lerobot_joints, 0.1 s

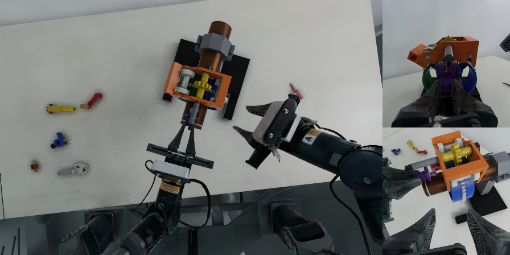R joints 11 81 -62 39 52 -59, 317 -136 257, 38 57 -72, 80 -60 -6, 50. L joints -69 103 -41 -57 -64 28, 305 -4 213, 95 -31 -9, -31 -95 -2, 18. Camera 296 -17 696, 2 1 -100, -5 -100 -1
{"right_j1.pos": 11.2, "right_j2.pos": 81.0, "right_j3.pos": -61.6, "right_j4.pos": 38.8, "right_j5.pos": 51.9, "right_j6.pos": -58.8, "right_grip.pos": 50, "left_j1.pos": -68.9, "left_j2.pos": 102.8, "left_j3.pos": -40.9, "left_j4.pos": -56.5, "left_j5.pos": -63.8, "left_j6.pos": 27.5, "left_grip.pos": 18}

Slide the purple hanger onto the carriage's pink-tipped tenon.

{"right_j1.pos": 11.2, "right_j2.pos": 81.0, "right_j3.pos": -61.6, "right_j4.pos": 38.8, "right_j5.pos": 51.9, "right_j6.pos": -58.8, "right_grip.pos": 50, "left_j1.pos": -68.5, "left_j2.pos": 102.7, "left_j3.pos": -42.5, "left_j4.pos": -55.7, "left_j5.pos": -63.4, "left_j6.pos": 27.5, "left_grip.pos": 0}
